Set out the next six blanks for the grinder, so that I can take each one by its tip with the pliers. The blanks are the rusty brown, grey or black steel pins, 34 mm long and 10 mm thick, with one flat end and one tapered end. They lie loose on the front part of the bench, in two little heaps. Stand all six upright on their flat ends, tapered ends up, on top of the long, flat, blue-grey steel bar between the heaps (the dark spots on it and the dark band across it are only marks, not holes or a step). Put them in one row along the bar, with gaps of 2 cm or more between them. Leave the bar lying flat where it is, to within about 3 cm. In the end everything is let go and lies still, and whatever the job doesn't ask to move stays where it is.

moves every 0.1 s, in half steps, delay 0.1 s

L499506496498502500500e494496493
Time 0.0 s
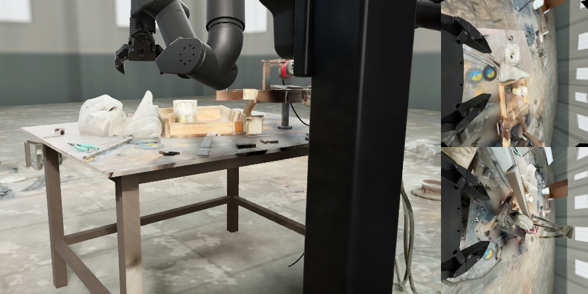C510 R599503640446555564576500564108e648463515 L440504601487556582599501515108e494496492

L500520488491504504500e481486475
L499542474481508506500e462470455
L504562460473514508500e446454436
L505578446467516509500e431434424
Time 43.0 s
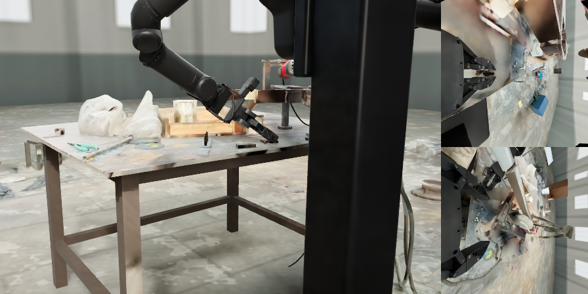C510 R599503640446555564576500564108e648463515 L548559622578557527533500405019e451474552

L497504496500500500482
L497504496500500500489
L497502496500500500492
L498502498498498500492
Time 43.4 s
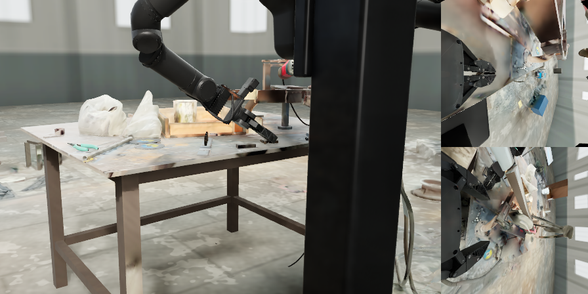C510 R599503640446555564576500564108e648463515 L548559622578557527532500405009e451474552

L498502498498500500492
L498488498
L498472500
L500474502
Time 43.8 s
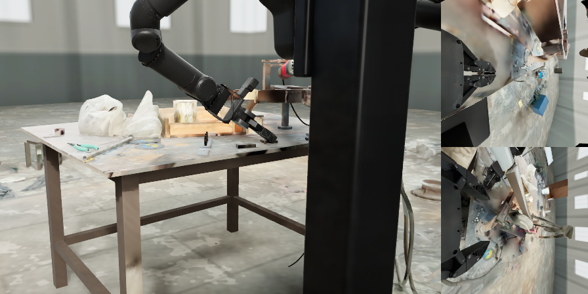C510 R599503640446555564576500564108e648463515 L547559621578557526532499405009e450474551

L503484505
L501494506
L501494506
L501494506
L501494506
L501494506
L501494504
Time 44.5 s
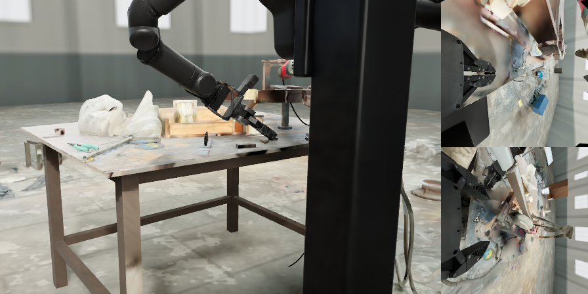C510 R599503640446555564576500564108e648463515 L547557621578557526532499405009e449472551

L502496502
hold
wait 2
L495474497498512511492
L491448494496524519492
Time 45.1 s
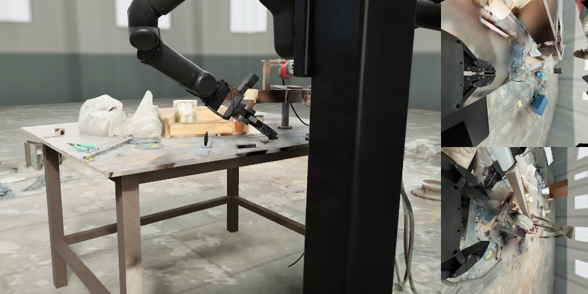C510 R599503640446555564576500564108e648463515 L547556621577559525531499405009e448471552

L483436495498530521492
L473450489499532523492
L458472484499532525492
L451484482499530525492
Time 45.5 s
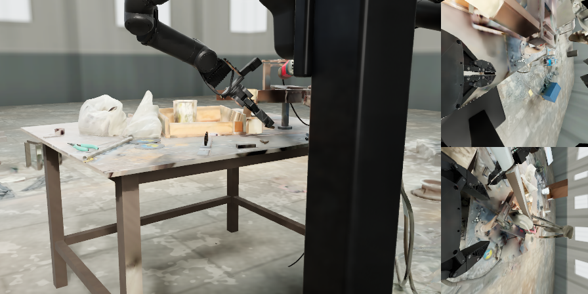C510 R599503640446555564576500564108e648463515 L543545619571570507510500401009e445460559

L441496473501530524492
L435500471503532524492
L457504482501518514492
L457502482501518514492
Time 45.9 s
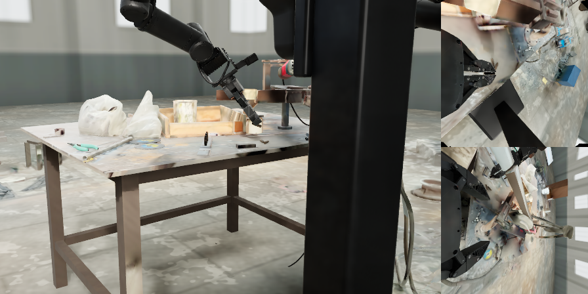C510 R599503640446555564576500564108e648463515 L532544614559581494489500401009e443452562

L441504470502526520492
L455502481503518516492
L457502478503518516492
L442504469506528519492
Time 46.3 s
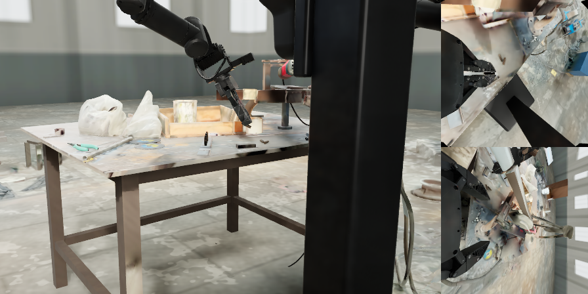C510 R599503640446555564576500564108e648463515 L523544610548587488475500403009e441447562

L455502481505518513492
L455502479503518514492
L441502470506528519492
L455502479505518515492
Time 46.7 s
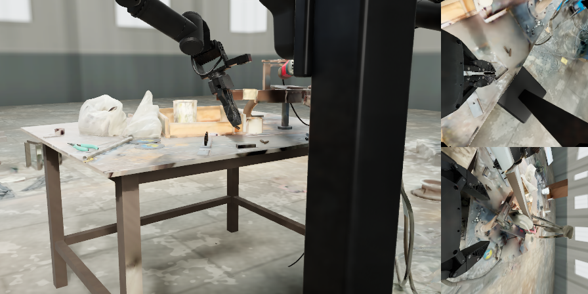C510 R599503640446555564576500564108e648463515 L513544605536592485459501409009e439442560

L457502478507518513492
L441502471510528518492
L454502477505518513492e490472492
L459502478507518513492
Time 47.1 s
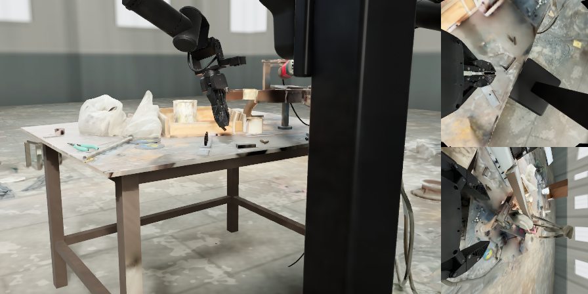C510 R599503640446555564576500564108e648463515 L503545601523596486445501416009e436437557

L443502473512528518492
L442502469514532519492
L450502476514532518492
L463500479515532515492
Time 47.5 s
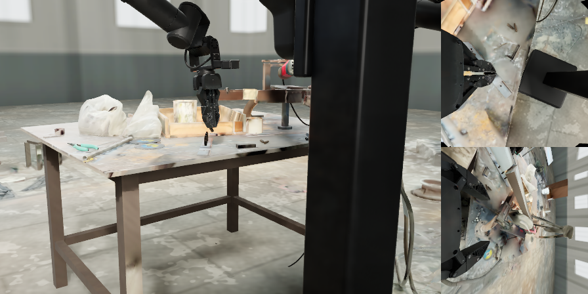C510 R599503640446555564576500564108e648463515 L493545597509599492430501429009e434432554

L470500484518530517492
L483502485517530515492
L490502490517532513492
L494502493519532512492
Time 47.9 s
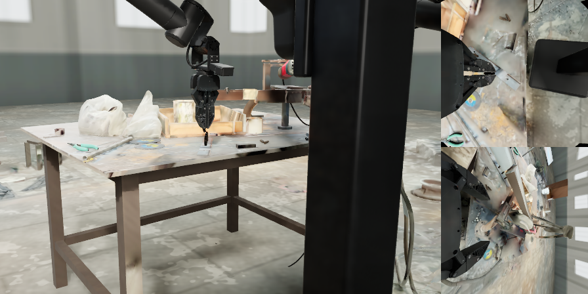C510 R599503640446555564576500564108e648463515 L488545595497600506415501447009e433430551

L499502494520532510492
L501502494520530508492
L499502494520530508492
L499504494520530508492
